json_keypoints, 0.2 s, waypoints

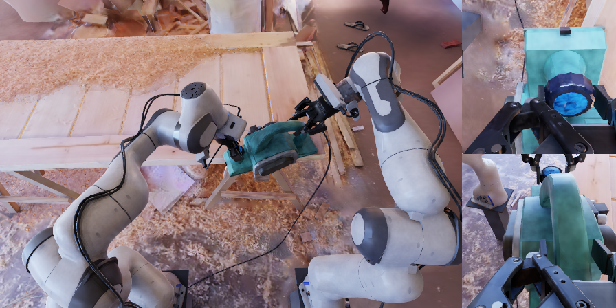R 450 -186 960, -20 78 -60, 97 24 -2, 54. L 395 7 898, 7 -33 -94, 97 23 -2, 57. Camera -119 24 1685, 54 1 -84, -1 -100 -2
{"right": {"points": [474.0, -279.5, 1031.9, 413.8, -195.0, 961.0, 486.0, -177.3, 959.8]}, "left": {"points": [387.1, 46.6, 1011.4, 432.1, 15.6, 897.9, 357.7, -2.3, 899.1]}}

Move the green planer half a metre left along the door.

{"right": {"points": [472.5, -279.2, 1030.8, 431.8, -192.4, 956.8, 464.1, -183.9, 956.5]}, "left": {"points": [383.6, 44.8, 1007.2, 410.3, 9.6, 894.3, 376.4, 0.7, 894.5]}}
